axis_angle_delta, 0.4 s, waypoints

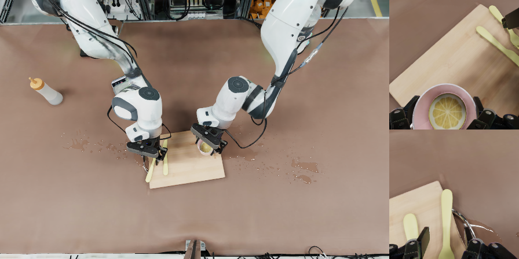R 644 -185 56, 46 -12 -88, -25 -97 1, 50. L 598 47 92, 36 -29 -89, -63 -78 0, 74. Camera 861 26 1043, -34 -2 -94, 0 100 -2

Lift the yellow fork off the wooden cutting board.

right position: 0.3 0.3 0.3; rotation: -0.18 -0.88 0.44 1.4; gripper: 5.0
left gripper: 3.4
